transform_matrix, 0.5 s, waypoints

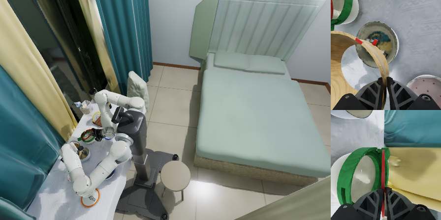R 443 -66 121, 90 0 -43, 43 0 90, 4. L 448 182 166, 24 -19 -95, -74 59 -31, 3. Camera -374 658 1519, 10 -62 -78, -99 -16 0
right matrix: -0.001 0.431 0.903 0.443 1.000 -0.002 0.002 -0.066 0.003 0.903 -0.431 0.121; gripper: 0.004
left matrix: -0.621 -0.745 0.244 0.448 -0.784 0.591 -0.193 0.182 0.000 -0.311 -0.951 0.166; gripper: 0.003

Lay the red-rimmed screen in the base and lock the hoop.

right matrix: -0.002 0.429 0.903 0.447 1.000 0.001 0.001 -0.067 -0.001 0.903 -0.429 0.116; gripper: 0.000
left matrix: -0.620 -0.746 0.244 0.447 -0.785 0.590 -0.191 0.182 -0.001 -0.310 -0.951 0.166; gripper: 0.000
